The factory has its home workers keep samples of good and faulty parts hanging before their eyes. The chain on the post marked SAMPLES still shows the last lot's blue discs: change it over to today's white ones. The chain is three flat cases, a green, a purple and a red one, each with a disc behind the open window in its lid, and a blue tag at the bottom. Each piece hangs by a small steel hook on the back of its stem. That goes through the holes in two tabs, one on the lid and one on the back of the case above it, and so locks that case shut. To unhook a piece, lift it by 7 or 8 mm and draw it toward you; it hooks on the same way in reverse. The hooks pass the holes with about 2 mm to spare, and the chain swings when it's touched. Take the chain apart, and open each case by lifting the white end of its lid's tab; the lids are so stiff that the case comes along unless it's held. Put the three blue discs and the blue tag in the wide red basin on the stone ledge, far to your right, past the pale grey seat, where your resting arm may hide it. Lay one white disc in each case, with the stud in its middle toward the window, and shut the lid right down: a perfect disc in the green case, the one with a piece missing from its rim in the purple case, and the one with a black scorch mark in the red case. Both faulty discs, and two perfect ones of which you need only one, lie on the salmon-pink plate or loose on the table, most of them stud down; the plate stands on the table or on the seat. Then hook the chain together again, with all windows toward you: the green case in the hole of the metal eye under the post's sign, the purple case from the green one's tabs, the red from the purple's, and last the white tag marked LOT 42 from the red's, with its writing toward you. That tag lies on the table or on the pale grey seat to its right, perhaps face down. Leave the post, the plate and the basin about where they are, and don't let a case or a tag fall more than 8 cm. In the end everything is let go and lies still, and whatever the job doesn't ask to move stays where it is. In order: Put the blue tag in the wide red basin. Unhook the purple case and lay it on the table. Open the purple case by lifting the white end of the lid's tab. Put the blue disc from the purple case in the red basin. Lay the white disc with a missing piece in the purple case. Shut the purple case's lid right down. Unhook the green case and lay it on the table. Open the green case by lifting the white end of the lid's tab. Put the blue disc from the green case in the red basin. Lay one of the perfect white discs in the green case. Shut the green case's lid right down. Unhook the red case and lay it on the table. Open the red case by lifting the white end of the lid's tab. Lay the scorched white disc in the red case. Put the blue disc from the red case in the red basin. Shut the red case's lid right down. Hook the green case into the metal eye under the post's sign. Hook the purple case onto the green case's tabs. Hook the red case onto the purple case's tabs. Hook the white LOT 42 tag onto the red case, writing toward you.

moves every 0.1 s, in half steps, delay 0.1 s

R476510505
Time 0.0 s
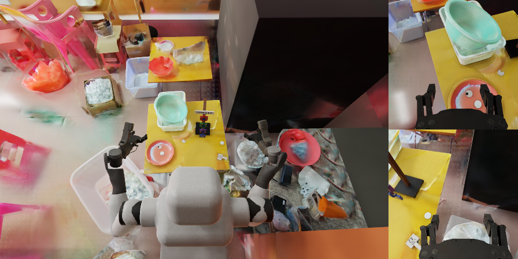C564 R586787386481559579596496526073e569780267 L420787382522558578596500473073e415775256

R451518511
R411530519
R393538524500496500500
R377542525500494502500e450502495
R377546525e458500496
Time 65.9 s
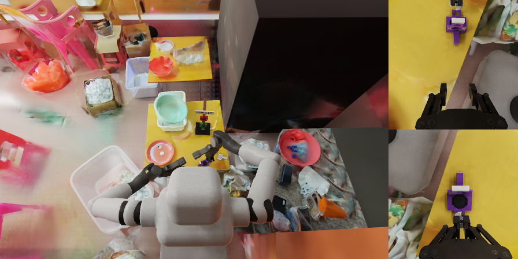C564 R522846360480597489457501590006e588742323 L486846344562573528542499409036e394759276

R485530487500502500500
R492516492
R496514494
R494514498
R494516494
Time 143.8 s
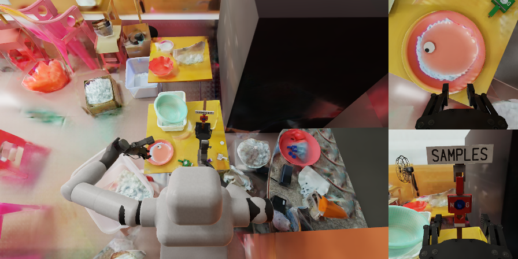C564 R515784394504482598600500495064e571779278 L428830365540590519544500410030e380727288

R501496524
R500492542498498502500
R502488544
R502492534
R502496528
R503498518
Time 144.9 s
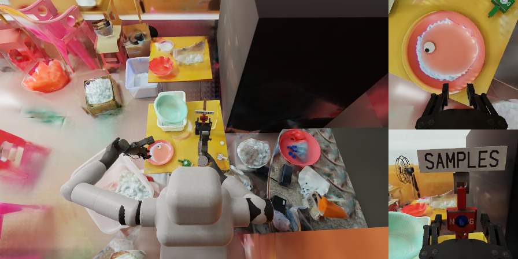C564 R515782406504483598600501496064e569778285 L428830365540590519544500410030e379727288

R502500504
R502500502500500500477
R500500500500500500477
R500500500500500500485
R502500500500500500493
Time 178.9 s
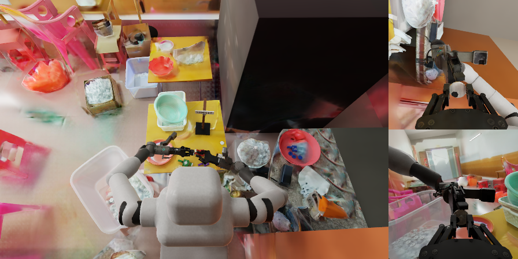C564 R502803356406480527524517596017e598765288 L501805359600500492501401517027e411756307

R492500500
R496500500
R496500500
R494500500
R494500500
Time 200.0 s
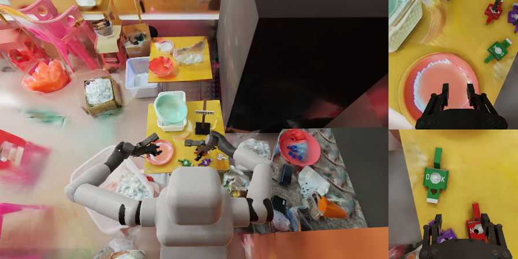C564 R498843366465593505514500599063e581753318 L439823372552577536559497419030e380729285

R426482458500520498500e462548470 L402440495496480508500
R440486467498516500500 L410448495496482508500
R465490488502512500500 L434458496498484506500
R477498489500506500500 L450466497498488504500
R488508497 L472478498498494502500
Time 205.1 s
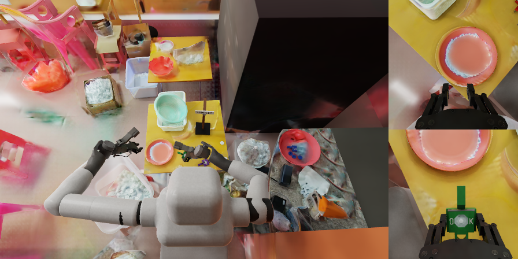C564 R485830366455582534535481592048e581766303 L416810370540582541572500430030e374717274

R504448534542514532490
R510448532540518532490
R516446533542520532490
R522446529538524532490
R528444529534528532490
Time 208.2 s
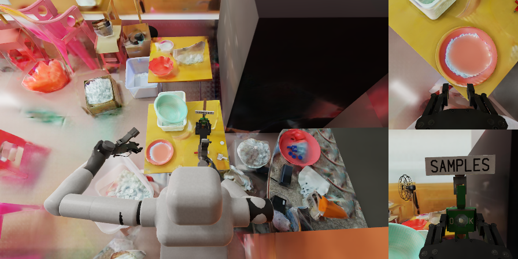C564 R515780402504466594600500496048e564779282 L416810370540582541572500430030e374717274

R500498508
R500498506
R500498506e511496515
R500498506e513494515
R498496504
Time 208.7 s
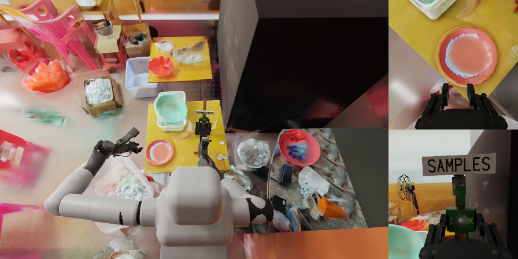C564 R515780404504465594600501496048e564779285 L416810370540582541572500430030e374717274

R498502506
R501504510
R499502512
R501502512
R500500508
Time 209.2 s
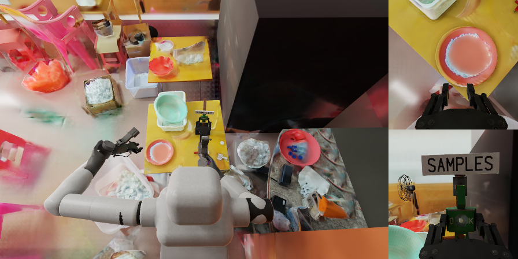C564 R515780406504465594600500496048e564778287 L416810370540582541572500430030e374717274

R500500504e509496512
Re509496510
hold
hold
hold
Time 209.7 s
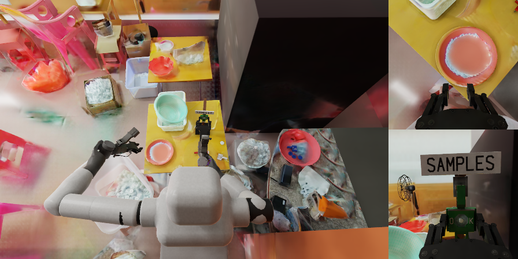C564 R515780406504465594600500496048e564777289 L416810370540582541572500430030e374717274

hold
R500504500
R500508500
R500508498
R498506496
R498504496
R498504498
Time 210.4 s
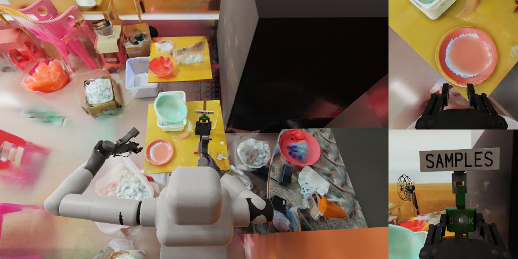C564 R515781406504465594600500496048e564777289 L416810370540582541572500430030e374717274

R498502498498500500518
R498502498498500500518
R498502498500500500513
hold
hold
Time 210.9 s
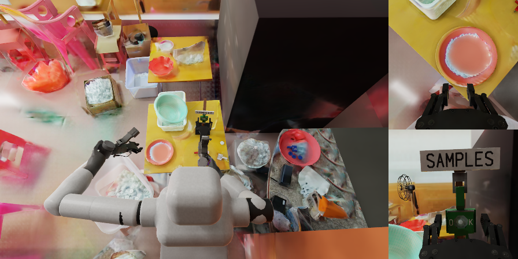C564 R515782406504466594600500496064e564777288 L416810370540582541572500430030e374717274

hold
hold
R499508478
R498516458
R497526446498496498500
R499530446498492494500
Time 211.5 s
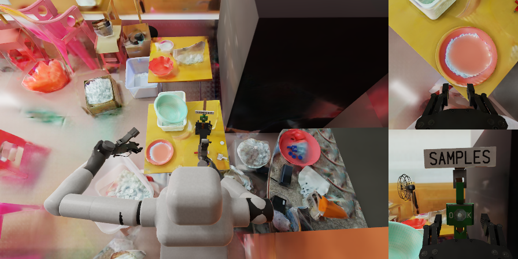C564 R515784401503465594600500496064e567778285 L416810370540582541572500430030e374717274

R500532456499478480500
R498534466498464466500
R505536474498460460500
R503536474498460460500
R503534476498460460500
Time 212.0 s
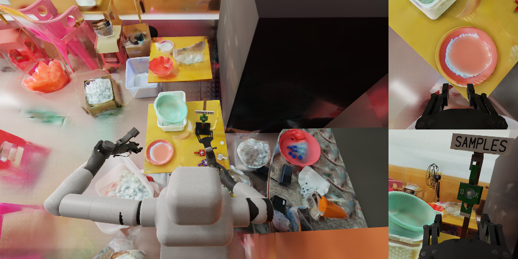C564 R514793391470471591594476523064e584775281 L416810370540582541572500430030e374717274

R503532478498460460500
R503532476500460460500
R503532476500460460500
R503534478496462458500
R505534478494466456500
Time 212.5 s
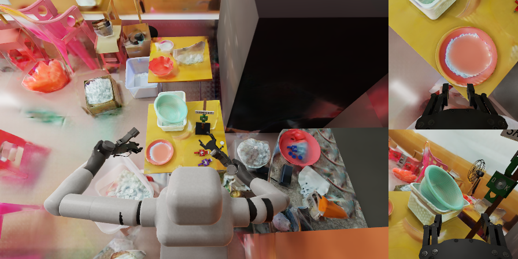C564 R514803384432491572565447555064e601764284 L416810370540582541572500430030e374717274

R505534476491472454500
R503534476489474453500
R501532474487474451500
R503532474487474451500e519472513
R503530474487474453500e509480518
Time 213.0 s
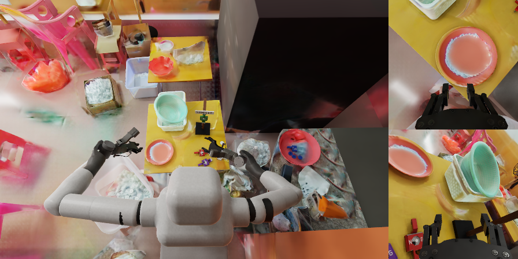C564 R515814377420533551520435573064e611753289 L416810370540582541572500430030e374717274

R503530478489476455500
R503528482489476453500
R503534476485478451500
R499532476483488451500
R499534474479498451500
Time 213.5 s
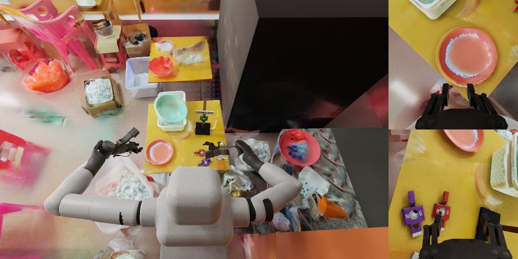C564 R518826370441576527474450582064e608749298 L416810370540582541572500430030e374717274

R496534470477500451500
R498534470479498451500
R498536472479498451500
R503540474477500449500e417506565
R501534480482500457500e419502557
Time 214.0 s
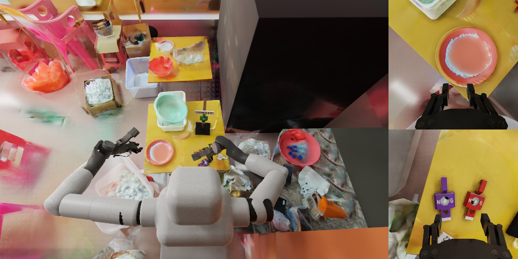C564 R519837361482598508458485590064e595750312 L416810370540582541572500430030e374717274

R501528484484502463500
R506530492491502476500
R502534496495500488500
R506536496498500494500e483496511
R500532496e486494509
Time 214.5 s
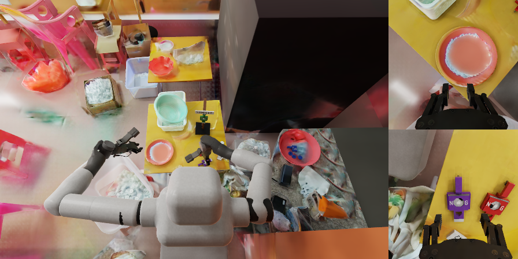C564 R518845358500600500457500590064e582751320 L416810370540582541572500430030e374717274

R506516504
R504506500
R500500500
hold
R500524498
R500546498
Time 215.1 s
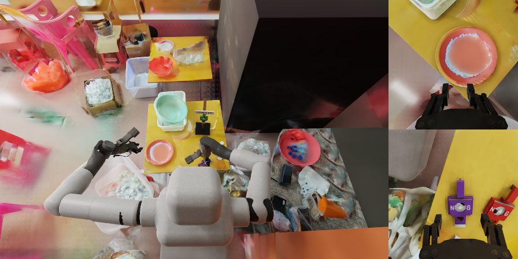C564 R519848359501600501457500590064e580750321 L416810370540582541572500430030e374717274

R502546494
R502532496
R502524498
R502526498
R500516498
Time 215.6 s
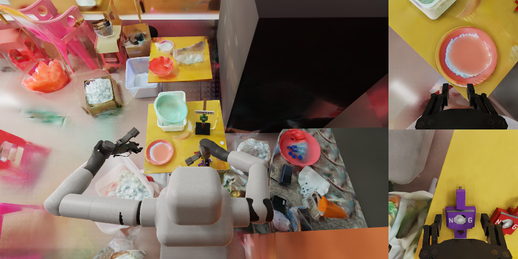C564 R519857359501600500457500590064e577754319 L416810370540582541572500430030e374717274

R500506496
R500500498500500502476
R500500498500500502476
R502502496500500500484
R502502498500502500492
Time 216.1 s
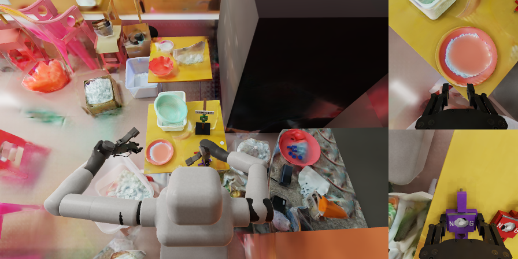C564 R519858359500600501457500590048e576754319 L416810370540582541572500430030e374717274

R500502498500502500492
R500502498500500500492
R500496498
R500490498
R502458498
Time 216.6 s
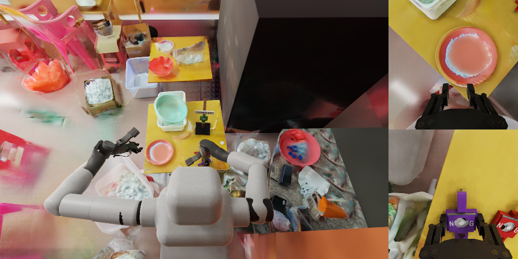C564 R519857359500600501457499590048e577754319 L416810370540582541572500430030e374717274

R502428500
R498448504e519468517
R496480504e505484512
hold
hold
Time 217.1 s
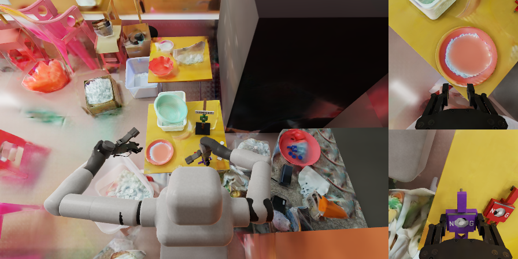C564 R519848359500600501457499590048e581749322 L416810370540582541572500430030e374717274

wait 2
R500480500
R500460500
R492456504
R484462505500500504490
R468470504505502516490
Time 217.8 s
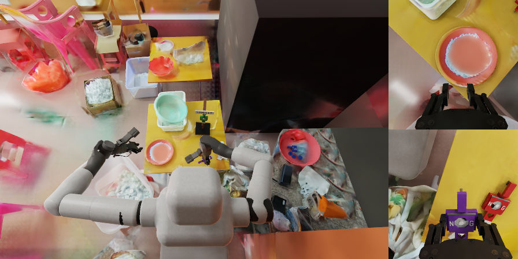C564 R518841358500600500457500590048e584747322 L416810370540582541572500430030e374717274

R458476506507504526490e528496490
R434480504510504539490e533512476
R414476509515504549490
R402476503515506555490
R400474504515506555490
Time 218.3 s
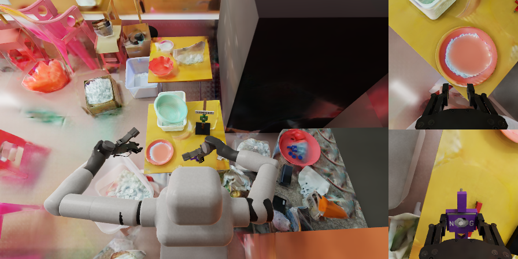C564 R502835361469594511464477590048e589750317 L416810370540582541572500430030e374717274

R410468507515506555490
R419462515515506555490
R443460521513518549490
R461462524509528548490
R475458523507532546490e502544434
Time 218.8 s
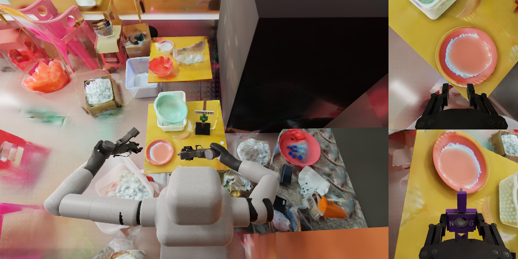C564 R481824366428562531495451587048e592761303 L416810370540582541572500430030e374717274

R479454527507536546490e494546432
R486450529507536546490
R492448529507534546490
R504454530507536546490
R512462529507536546490
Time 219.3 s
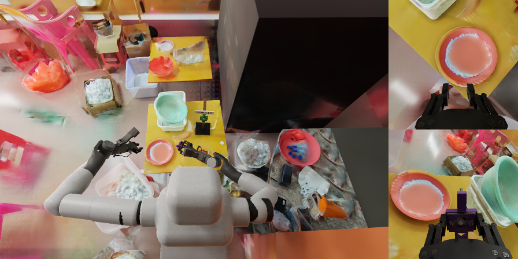C564 R478812374423531557538451578048e590769290 L416810370540582541572500430030e374717274

R526472527502540538490
R538476528500546532490
R549478523498548530490e462528436
R559484521496550530490e458526434
R575492518496552530490
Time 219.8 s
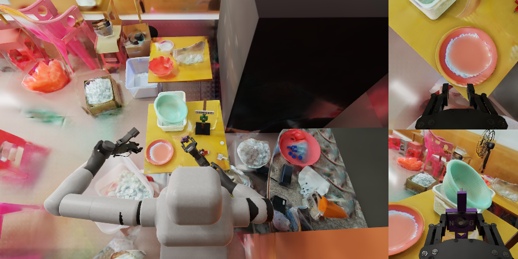C564 R487804381446507584579468553048e582776276 L416810370540582541572500430030e374717274

R579496516496552528490
R581500516495552526490
R577498516498550528490
R567500516497542524490
R555504515495536520490
